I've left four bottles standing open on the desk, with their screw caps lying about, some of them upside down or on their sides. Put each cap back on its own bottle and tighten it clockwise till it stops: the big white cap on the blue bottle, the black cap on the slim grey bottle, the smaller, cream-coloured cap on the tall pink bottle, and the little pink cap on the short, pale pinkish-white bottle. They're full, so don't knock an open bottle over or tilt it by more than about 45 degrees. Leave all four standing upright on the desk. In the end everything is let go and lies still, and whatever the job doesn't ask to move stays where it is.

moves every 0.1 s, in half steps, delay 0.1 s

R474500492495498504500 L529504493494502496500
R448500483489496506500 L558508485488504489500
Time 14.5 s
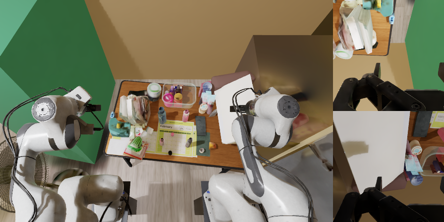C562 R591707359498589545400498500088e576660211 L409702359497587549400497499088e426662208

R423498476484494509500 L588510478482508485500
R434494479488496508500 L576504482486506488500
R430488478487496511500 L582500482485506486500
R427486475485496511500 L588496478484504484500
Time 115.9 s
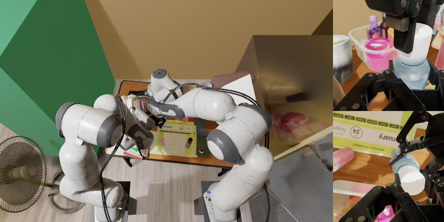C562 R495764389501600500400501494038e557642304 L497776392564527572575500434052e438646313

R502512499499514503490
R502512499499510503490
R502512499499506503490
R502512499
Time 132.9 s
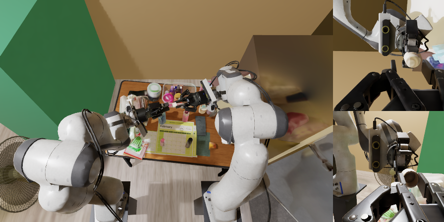C562 R512725376405496468469497595025e569645314 L504723373594492532507600503045e428633280

R508478499491500505490
R508476499491500505490
R508476499491498505490
R506480500493500504490
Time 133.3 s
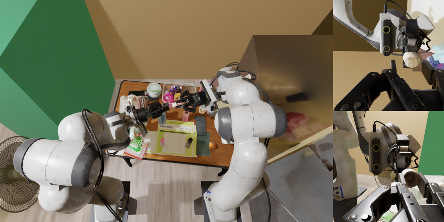C562 R513724376405492469469499595025e569646315 L504723373594492532508600503045e428633280

R504486499
R500492500
R497494499
R497496499
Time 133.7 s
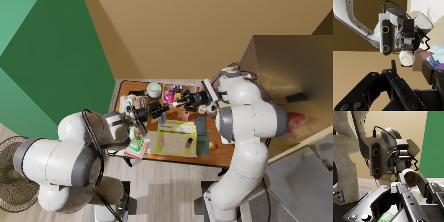C562 R513723376405491469469500595025e570646315 L504723373594492532508600503045e428633280

hold
hold
hold
hold
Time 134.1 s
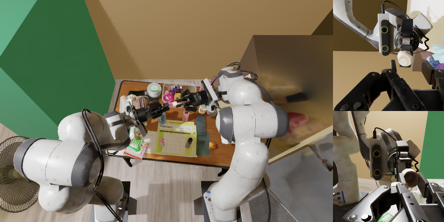C562 R513722376406490469469500595025e570645314 L504723373594492532508600503045e428633280

hold
L512500505
L521500508
L526500510
L528500514
L526500517
L525500519
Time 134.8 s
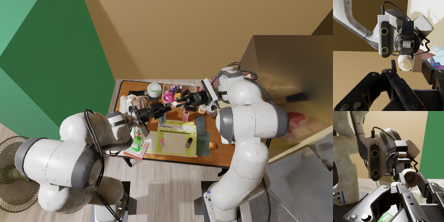C562 R513722376406490469469500595025e570645314 L507723373594492532508600502045e429633279

L518502517
L519504519
L519506519
L519506519
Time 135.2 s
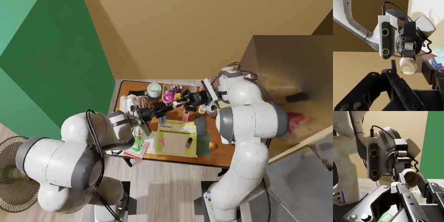C562 R513722376406490469469500595025e570645314 L509722374594492532507600503045e429633279

L519508519
L516508518
L512508517
L509508516
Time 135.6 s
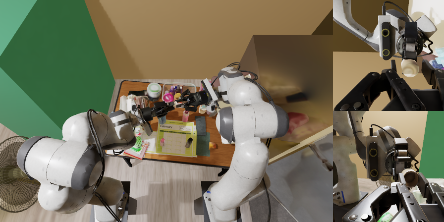C562 R513723376405491469469500595025e570645314 L511722374594492532507600503045e429633280

L507508517
L507508517
L507508515
L506508511
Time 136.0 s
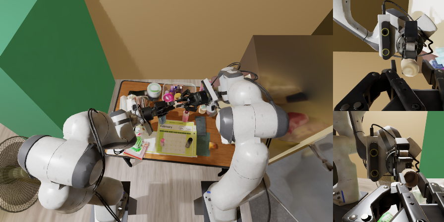C562 R513723376405491469469500595025e570645314 L511722375594492532508600502045e430634281

L502506506500500500460
L501502502501500502460
L499500498503500501460
L499498496503500501468
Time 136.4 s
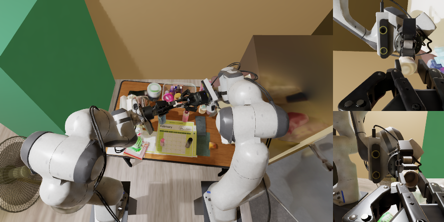C562 R513723376405491469469500595025e570645314 L512723377594492532508600502026e430634283

R497498497 L498498494503500501474
R497498497 L498498494503500501474
R499498496 L498498494503500501474
R499498496 L498498494
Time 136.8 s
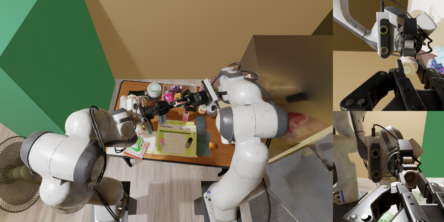C562 R513723376405491469469500595025e570645314 L512723377594492532508600502026e430634283

R497498497 L498498494
R497498497 L498498494
R497498497 L498498494
R499498496 L498498494
L498498494
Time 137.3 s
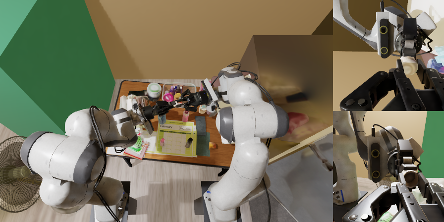C562 R513723376405491469469500595025e570645314 L512723377594492532507600502026e430634283

L499498496
L499498496
hold
hold
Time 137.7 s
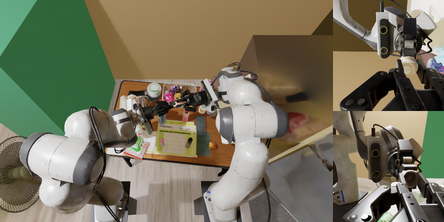C562 R513723375405491469469500595025e570645314 L512723376594493532507600502026e430634282

hold
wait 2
R501500502499498498526
R501500502499498498526
R501500502499498498526
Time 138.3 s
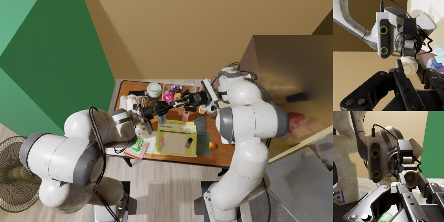C562 R513723375405491469469500595033e570645314 L512723376594493532507600503026e430634282

R503500501500500500517
R503500503502500499508
R503500503
R503500503
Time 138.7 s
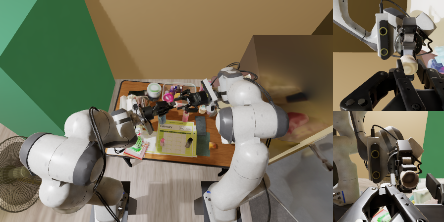C562 R513722375405491469468500595051e570645314 L512723376594493532507600503026e430634282

R503500503
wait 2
R504502501
R504502499
R530506509499500498522
R559508519501502497522
R559508521499502498520
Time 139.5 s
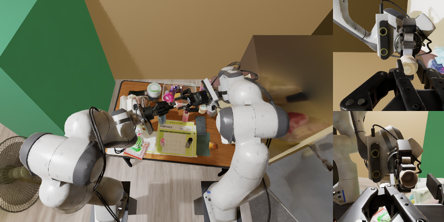C562 R515723376405492469469500595063e571645314 L512723376594492532507600503026e430634282

R548514520500508485509 L498502507492500515490
R530522514497514472500 L499502509486500530490
R514534512495520459500 L498500513482500543490
R506534506494526456500 L503490516483500552490
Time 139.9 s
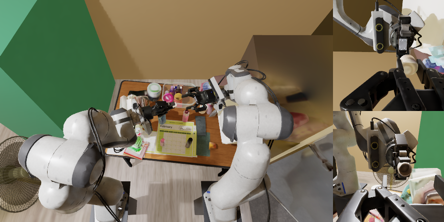C562 R523726380403503474475504597073e573643311 L511725377595503532498600496026e430633278

R504534501494532456500 L506486519482500554490
R507540496493536458500 L507486521482500556490
R508550493493540460500 L508488525482498554490
R510558491493542465500 L507492529482496554490
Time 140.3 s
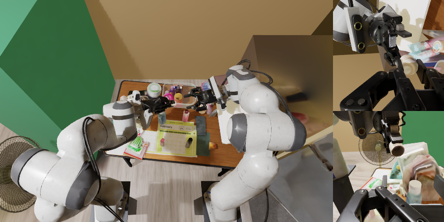C562 R526733384404526490492509599073e576638300 L510724379590532529471595487026e430633268

R509566489494546468500 L509494535482496554490
R509568489493548473500 L511496541481496552490
R506570492495552478500 L513496548481494552490
R506570494496556482500 L515500554481494552490
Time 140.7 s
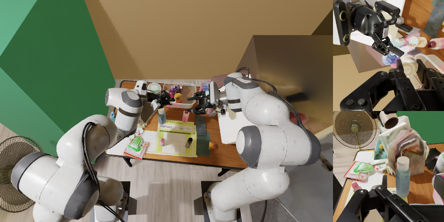C562 R529744385410542511516509598073e580635290 L509724382577559524446581477026e431633266

R508572491500558487500 L522508560481492550490
R511572488503556489500 L526516567480492548490
R514572485506556492500 L538534572481492546490
R518572484507556496500 L550548572481492546490
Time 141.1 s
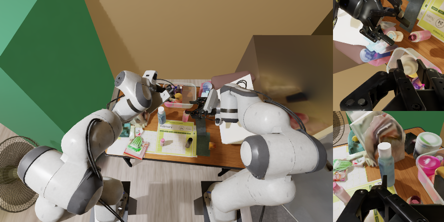C562 R531752387418547533541507591073e581634285 L508725386559578519428562468026e433633271

R516562484508550498500 L568564560483492539490
R515554482508544499500 L581572550485492530490
R515550487508538499500 L588578539486492523490
R511540488505528496500 L574556533492494513490
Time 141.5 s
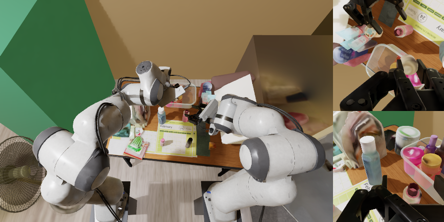C562 R534759386429544554562504578073e580634285 L513735391537592513417539460026e436635284

R511544490506526498500 L576556522494496513490
R510546493508526499500 L578558513494496514490
R510550493511528501500 L585564504493496517490
R508548491508522499500 L578552502494496513490
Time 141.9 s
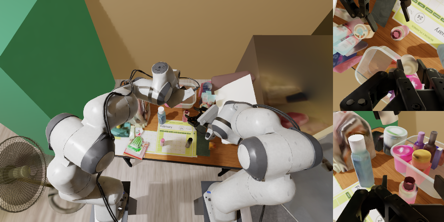C562 R535762386437541566573502569073e578634286 L519745392527596510415528455026e438638296

R500566500504514499500 L572550502491496518490
R495574510501508497500 L560544504488496521490
R492580515501504496500 L556538503488496523490
R493578517498504494500 L554530506491498518490
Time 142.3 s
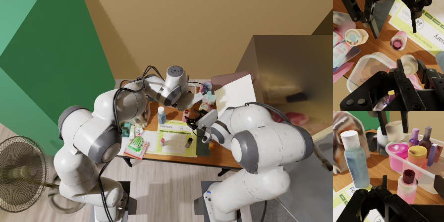C562 R536768386440537571577502564073e575636292 L525752390516599506414517451026e442642304

R490572522498504494500 L547526508492500515490
R488562523500504494500 L540522508494500513490
R486552521500502494500 L534518508495500512490
R487546517500502494500 L532514509497500509490
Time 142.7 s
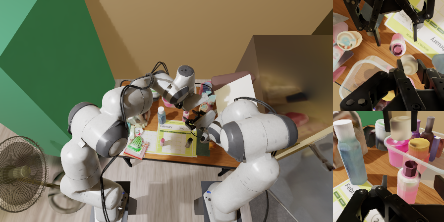C562 R534775389440538571577502564073e568639302 L528757390506600502414506449026e446646310

R490542514500502494500 L532512507496502508490
R492538513501504496500 L531510505496502508490
R493538511501504496500 L531510505496502508490
R493538511501504496500 L531510505498502507490
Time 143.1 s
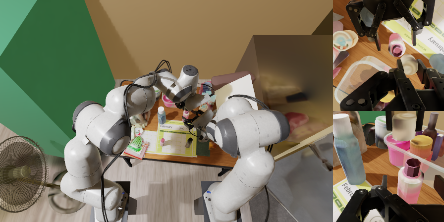C562 R532778391440538570577502564073e566641306 L528758390501600501415501448026e448648312

R494534506501504496500 L533510504
R497530503501504496500 L531508505
R498526501501504496500 L528504503
R500522500501504496500 L527502504
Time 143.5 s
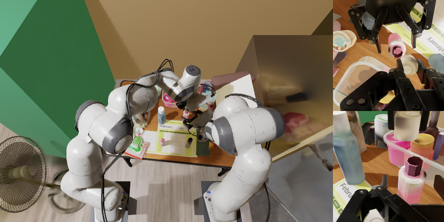C562 R532780392440538570577502564073e564642308 L529759390499600500415499448026e449649313

R502520499501504496500 L527502504
R502520499501504496500 L524502503
R499518498 L517504501
R499514498 L509504501
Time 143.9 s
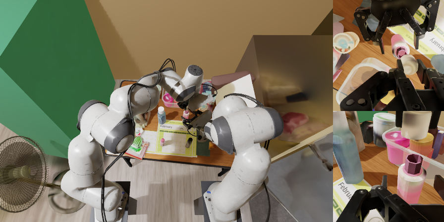C562 R532781392442539571578501563073e563643309 L532759390499600500414499449026e450650314

R500508500
hold
L497498499
R501496502 L497496499
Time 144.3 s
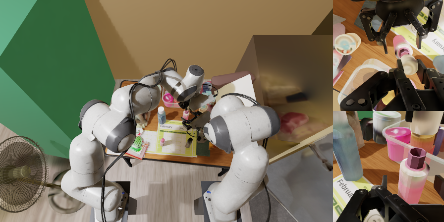C562 R532783392442539571578500563073e562644310 L532760391499600500414499449026e451651315

R502496499 L497496497
R502496499 L497498497
R502496499 L497498497
R502496499 L497498497
R502496499 L497498497
R502496499 L497498497
R502496499 L497498497
R502496499500500500460 L497498497
R502496499500500500460 L497498497
R502496499500500500460 L497498497
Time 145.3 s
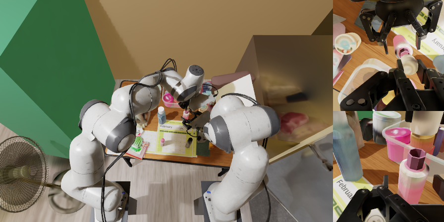C562 R531783392442539571578500563059e562644310 L532759391499600500414499449026e451651315

R502496499500500500460 L497498497
R502496499500500500460
R501496497500500500461
R501498497500500500463
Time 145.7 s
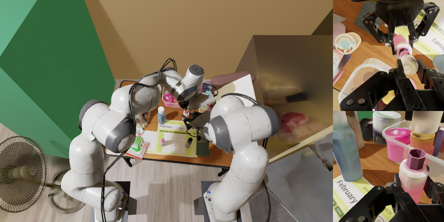C562 R531782392442539571578500563038e562644310 L532759391499600500414499449026e451651314

R501498497500500500463
R501498497500500500463
hold
hold
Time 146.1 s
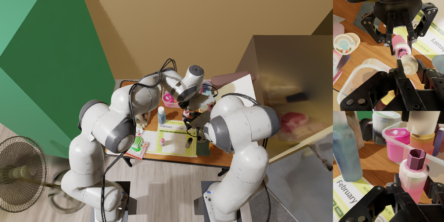C562 R532782392442539572578500563038e562644310 L532759390499600500414499449026e451650314

hold
hold
L503518503
R500502500 L505534503
L506534504
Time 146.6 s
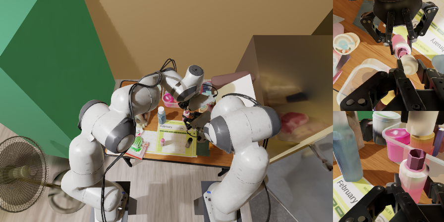C562 R532782392442539572578500563038e562644309 L531760390498600500414499449026e451650314

L509536508
L510536511
L511538513
L511540513
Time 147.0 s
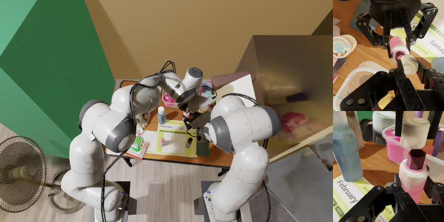C562 R532782392442539572578500563038e562644309 L531763389498600499414498449026e451651315

L513540513
L513538513
L511538509
R499500504 L509536508
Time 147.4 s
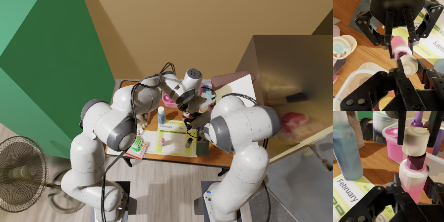C562 R532782391442539572578500563038e562644309 L532766390500600499414499449026e451652316

R499500504 L504540507
R499500504 L504542505
R499500504 L502540506
R501500504 L502532506
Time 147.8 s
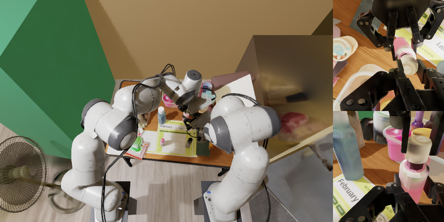C562 R532782391442539571578500563038e562644309 L532768390500600499414500449026e452653317

R501500504 L502524506
R501500504 L502520506
L502518506
L503516503
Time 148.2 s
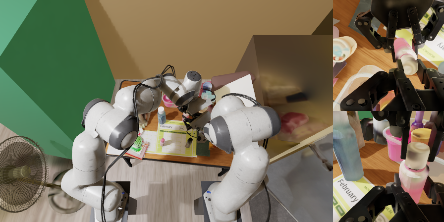C562 R532782392442539571578500563038e562644309 L532770390500600500414500449026e452653318

L501516504
L501516504
L501516504
L501516504
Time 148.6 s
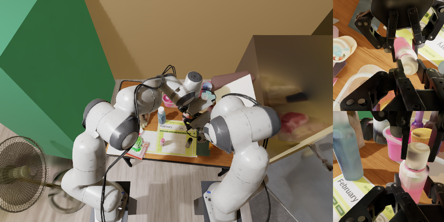C562 R532782392442539571578500563038e562644310 L532770390499600501414500449026e453654317

L501516504
L501516504
L501516504
L501516502
L501516502
L503514501
L503516501498528501490
L503514501498556501490
L503514501496582499490
L503514501496594499490
L501512502496600499490
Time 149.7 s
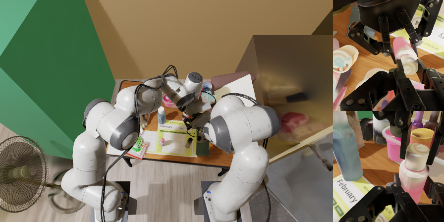C562 R532782392442539571578500563038e562644310 L532771391498600502402499478026e453654318

L500510500496602499490
L500508500495574497490
L500508500493546498490
L498506501496524499490
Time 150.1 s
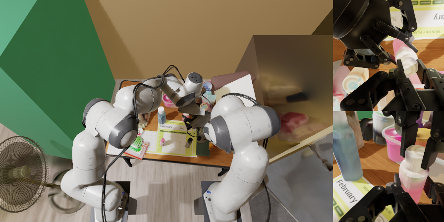C562 R532782392442539571578500563038e562644310 L532771391499600502401498515026e452654319

L498506501496514499490
L498506501496508499490
L497506499496506499490
L497506499496504499490
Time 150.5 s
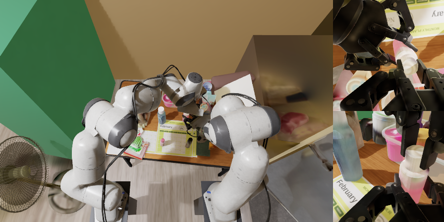C562 R532782392442539572578500563038e562644310 L532771391499600502402499521026e451654319

L497506499
L497506499
L497506499
L497506499
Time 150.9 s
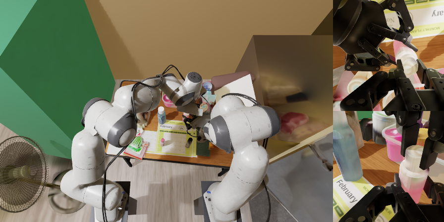C562 R532782392442539572578500563038e562644310 L532771391500600501403500522026e451655320

L497506499
L497506499
L497506499496530501490
L497506499496558501490
L498506501496580501490
L497506499497590503490
L497506499499596503490
